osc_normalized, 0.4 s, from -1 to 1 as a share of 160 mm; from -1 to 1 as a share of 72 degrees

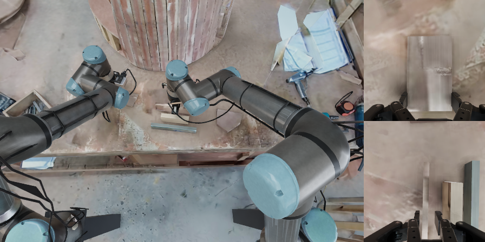R 506 -12 53, 0 1 -100, -99 16 0, 30. L 609 286 7, 0 0 -100, -94 35 0, 76. Camera 78 0 985, 36 -3 -93, -4 -100 2

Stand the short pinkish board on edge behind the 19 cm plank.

[-0.002, 0.014, 0.294, 0.009, 0.010, -0.019, 0.33, -0.012, -0.007, 0.382, -0.004, -0.003, -0.008, 0.20]
